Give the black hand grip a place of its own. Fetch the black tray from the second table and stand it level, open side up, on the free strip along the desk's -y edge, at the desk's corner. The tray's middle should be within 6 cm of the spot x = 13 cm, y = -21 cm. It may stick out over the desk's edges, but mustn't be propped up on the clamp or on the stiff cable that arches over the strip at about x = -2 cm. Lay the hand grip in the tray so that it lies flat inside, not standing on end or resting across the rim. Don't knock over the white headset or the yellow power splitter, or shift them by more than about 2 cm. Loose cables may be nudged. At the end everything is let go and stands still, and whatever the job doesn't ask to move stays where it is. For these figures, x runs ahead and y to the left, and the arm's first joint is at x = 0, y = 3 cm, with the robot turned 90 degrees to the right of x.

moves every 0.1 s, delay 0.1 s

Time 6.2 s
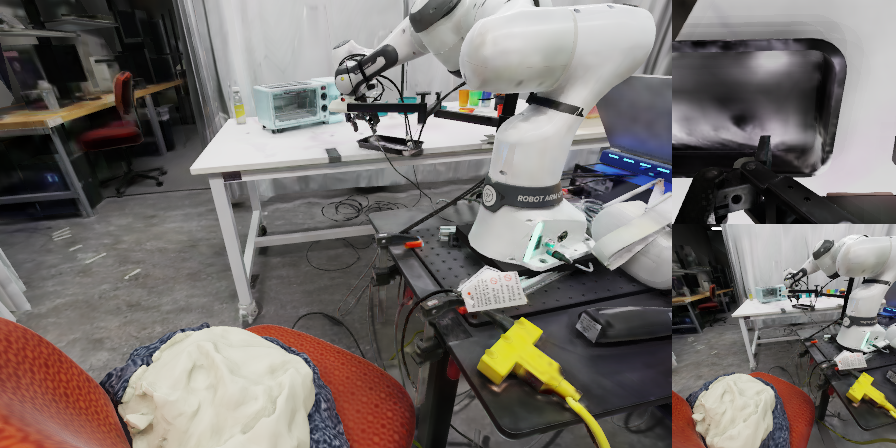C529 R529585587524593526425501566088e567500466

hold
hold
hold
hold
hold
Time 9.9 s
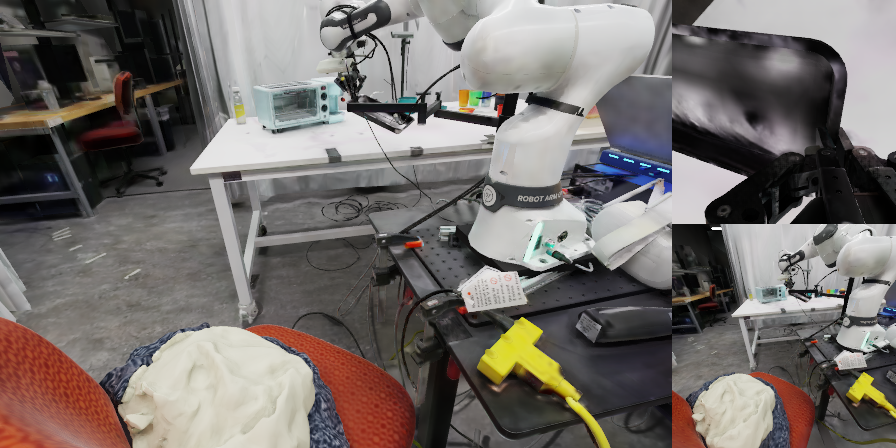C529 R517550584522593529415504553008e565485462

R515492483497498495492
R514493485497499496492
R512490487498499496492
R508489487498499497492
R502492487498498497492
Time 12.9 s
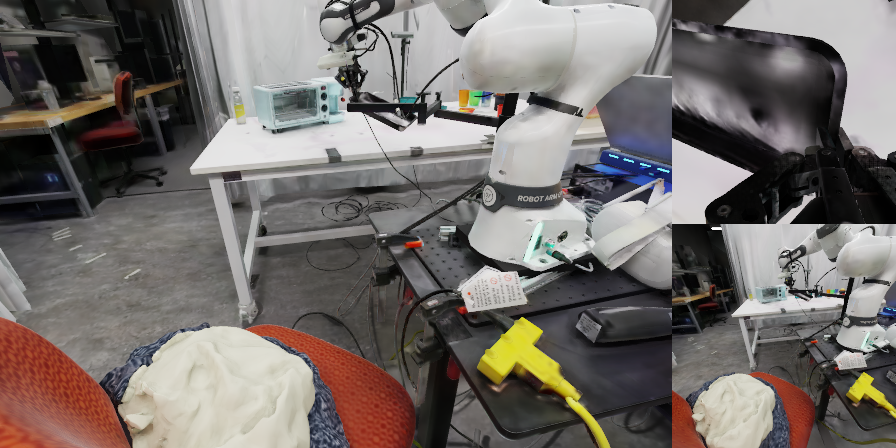C529 R518547578525593526414509549008e567478460

R429508441499488498492e490474486
R421510421498485496492e489465481
R421512401498484495492e489457475
R427515383497483493492e490451470
R439520368497482492492e492446465
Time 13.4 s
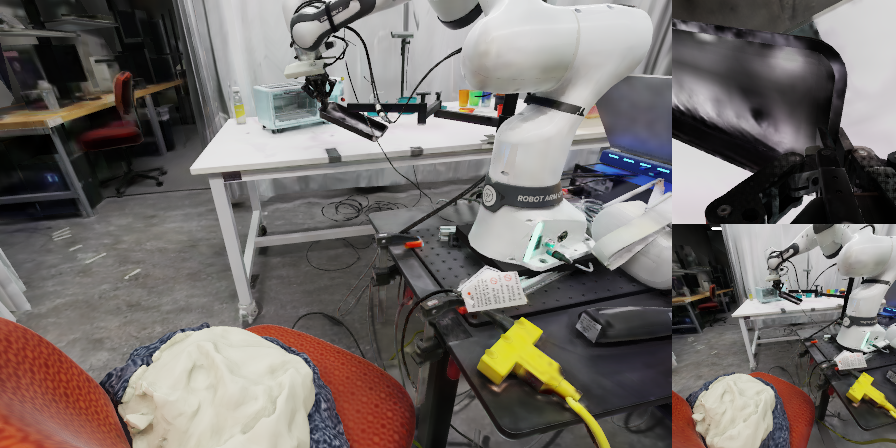C529 R486552556520594528406510533008e560473456

R470514401498487493492e498455471
R484518395499487491492e500454468
R497524385499487490492e500453464
R504533364498485489492e498450457
R512524394499490490492e499458463
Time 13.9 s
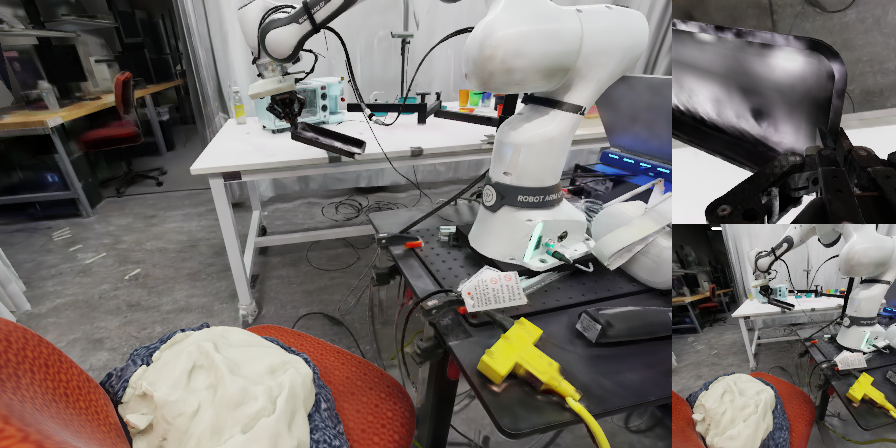C529 R465562514520594527402517513008e555462448

R526524392500490489492e498456458
R541525393500490488492e500456455
R556530384500489487492e501455450
R551520414502492489492e502462457
R561518420503493489492e503463455
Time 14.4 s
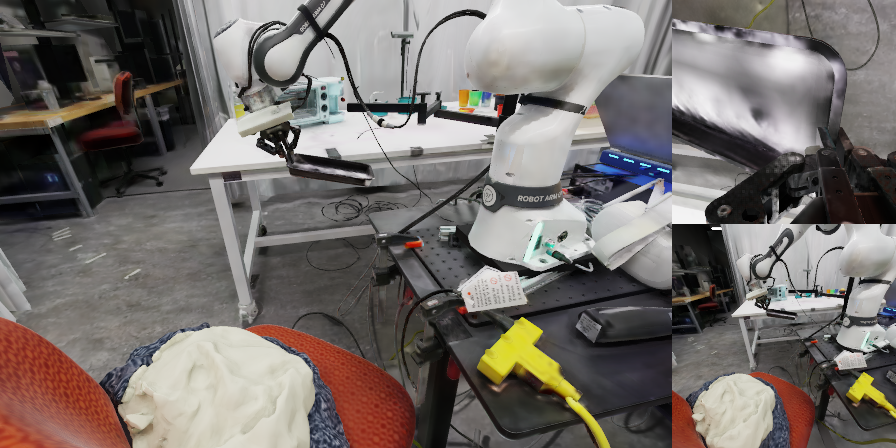C529 R467575471527593526404528496008e552453438

R569516427503494489492e504464454
R577518426503494488492e505465452
R580516430503495488492e505467452
R576511443504496489492e505470454
R566505460504497491492e506474459
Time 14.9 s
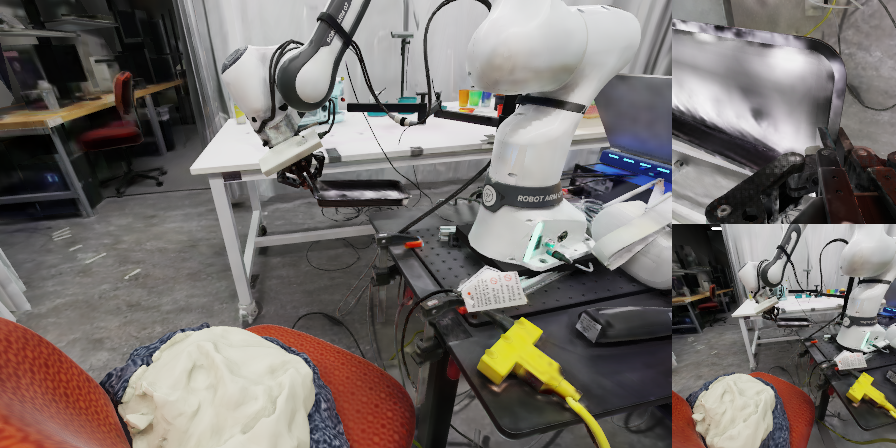C529 R487586442536589528409540488008e551445428

R550499477504498494492e507478466
R534495490504499496492e507483473
R523493497504500498492
R516493499503501498492
R514494499
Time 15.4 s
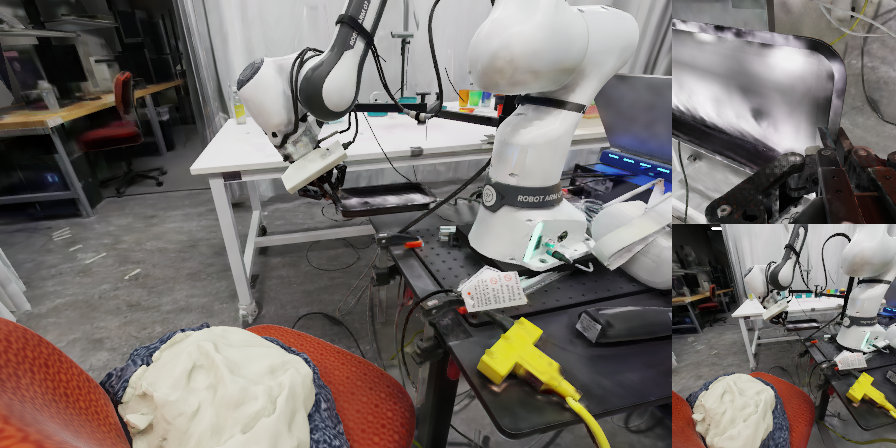C529 R498588434540587530412546486008e551441421

R513494499
R513494499
R512495500
R508495500
R504497500
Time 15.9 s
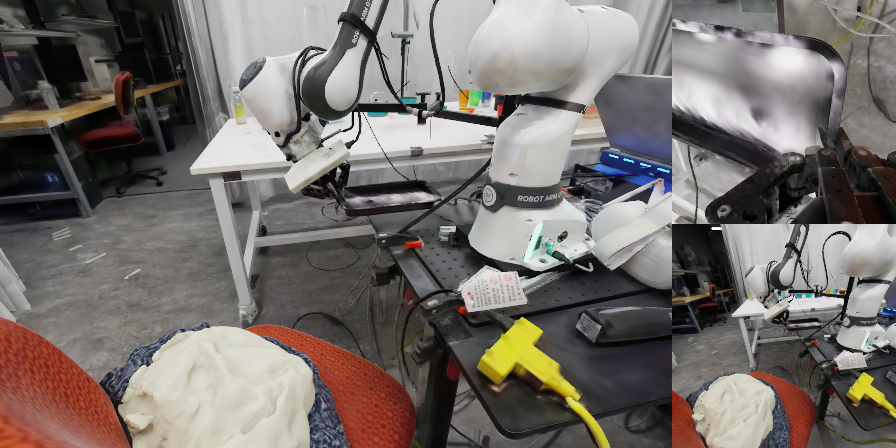C529 R501587434542586531413547487008e552440419

hold
hold
R499502500
R499502500
R499502500
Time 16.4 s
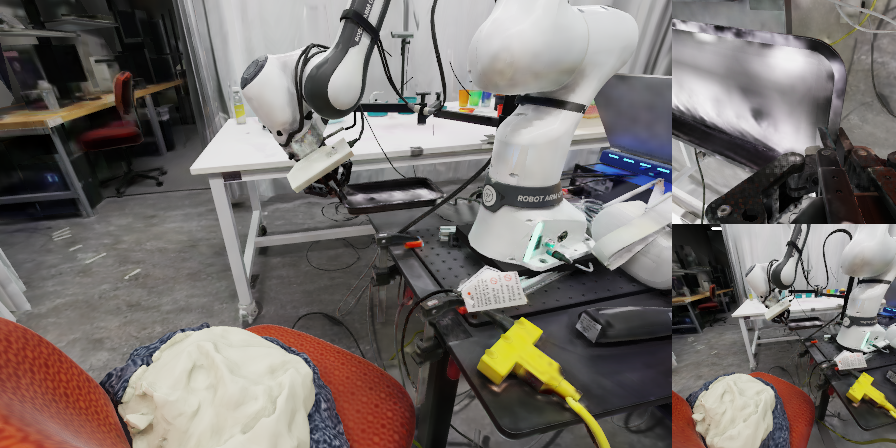C529 R502586434542585532413547488008e552438417

R499502500
R499502500
R499502500
R499502500
R499502499
R499502499
R499502500
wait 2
R498500501
hold
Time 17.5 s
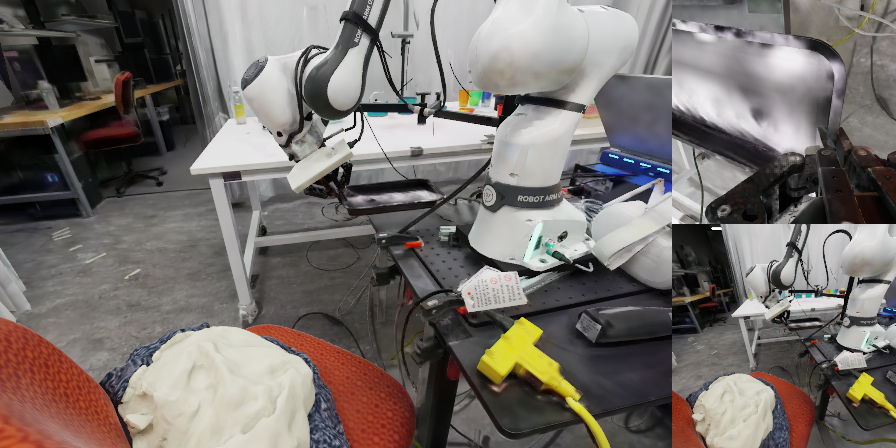C529 R502586434542585531413547488008e552439418

hold
hold
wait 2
R507508503501496500492
R513518504501494501492
R514529504501494501492
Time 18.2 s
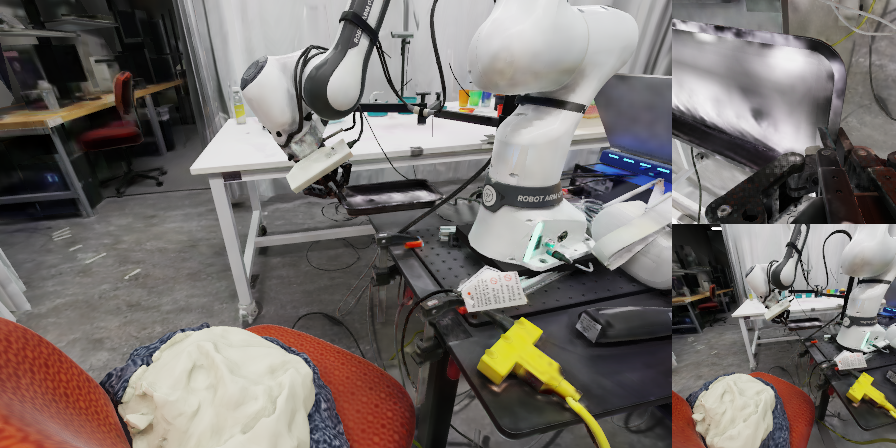C529 R502587434541585532413547487008e552439419

R513537501500496501492
R507537498
R502534495
R498523495
R495514496
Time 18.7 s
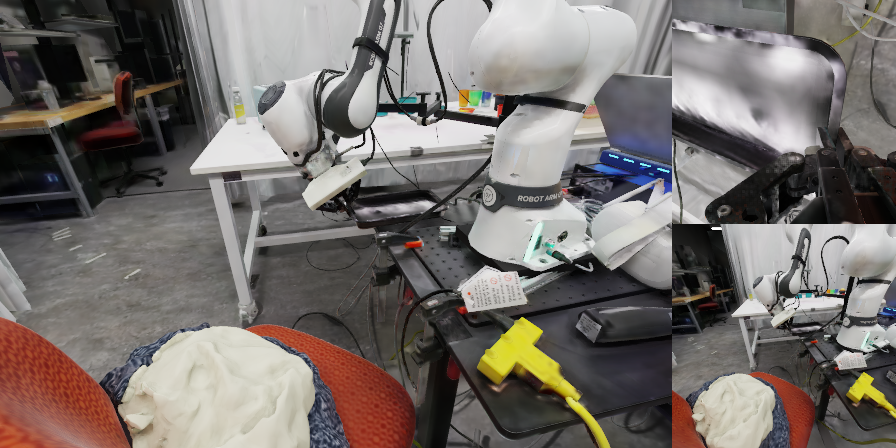C529 R507597436540585533414548482008e549444426

R494506498502500502524
R495502499503500502524
R497501499503500502523
R498501499503500501514
R499501499502500501505
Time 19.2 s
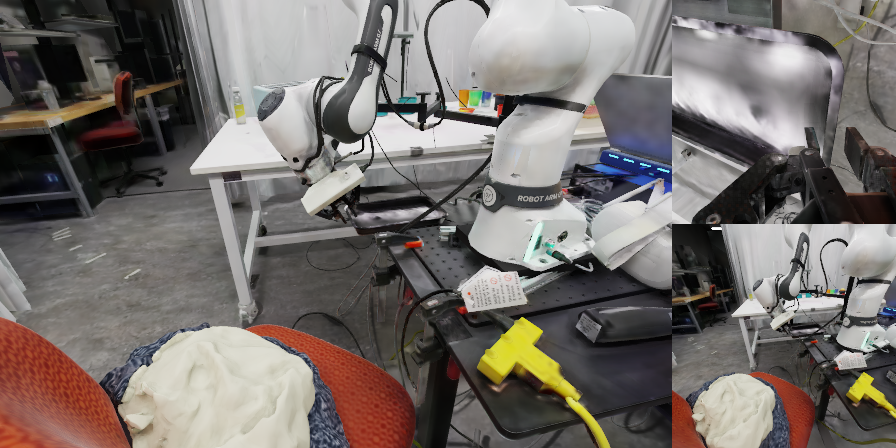C529 R505600435540586533414547482029e548447428

hold
hold
hold
hold
hold
